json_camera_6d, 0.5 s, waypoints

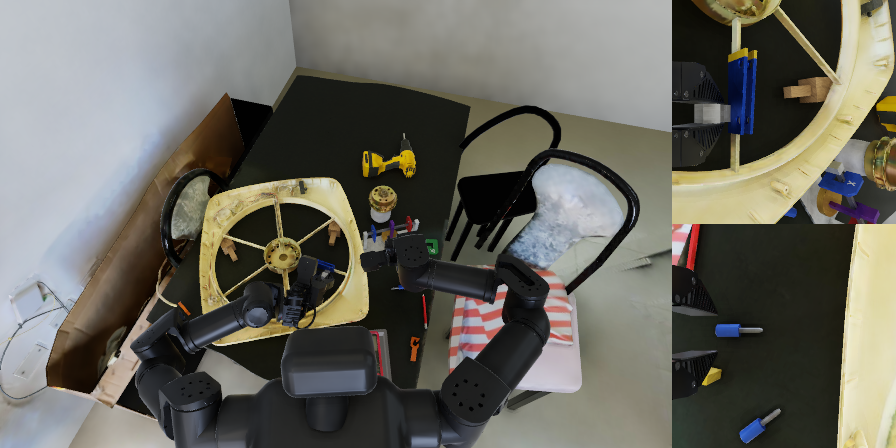R 226 179 1246, 20 54 82, -12 -82 56, 35. L -37 170 1241, 25 -15 96, 94 26 -21, 18. Camera 1185, -2 -57 -82
{"right": {"position": [0.226, 0.179, 1.246], "rotation": [-0.972, 0.212, 0.096, -0.123, -0.817, 0.563], "gripper": 0.035}, "left": {"position": [-0.037, 0.170, 1.241], "rotation": [0.220, -0.952, -0.211, 0.942, 0.264, -0.208], "gripper": 0.018}}

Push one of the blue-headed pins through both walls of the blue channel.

{"right": {"position": [0.232, 0.200, 1.273], "rotation": [-0.973, 0.214, 0.091, -0.126, -0.813, 0.568], "gripper": 0.036}, "left": {"position": [-0.036, 0.169, 1.241], "rotation": [0.221, -0.953, -0.209, 0.942, 0.264, -0.209], "gripper": 0.000}}
